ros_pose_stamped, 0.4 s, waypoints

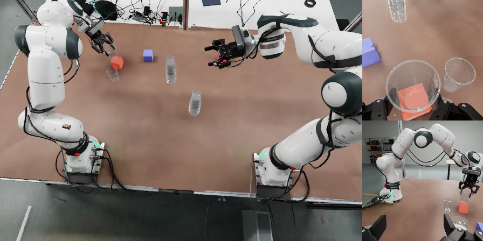R 397 -106 369, -20 96 -21, 98 21 0, 90. L 601 474 131, -34 -59 -74, -88 47 4, 62. Camera -266 -20 1124, 39 1 -92, 7 -100 1
right_pose: {position: {x: 0.3970, y: -0.1060, z: 0.3685}, orientation: {x: -0.489, y: -0.605, z: -0.396, w: 0.487}}
right_gripper: {position: 0.0896}
left_pose: {position: {x: 0.6010, y: 0.4740, z: 0.1313}, orientation: {x: 0.487, y: -0.795, z: 0.173, w: 0.320}}
left_gripper: {position: 0.0623}

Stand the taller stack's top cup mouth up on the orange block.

right_pose: {position: {x: 0.3977, y: -0.1053, z: 0.3684}, orientation: {x: -0.489, y: -0.605, z: -0.396, w: 0.487}}
left_pose: {position: {x: 0.6039, y: 0.4717, z: 0.1155}, orientation: {x: 0.479, y: -0.801, z: 0.182, w: 0.309}}
left_gripper: {position: 0.0625}
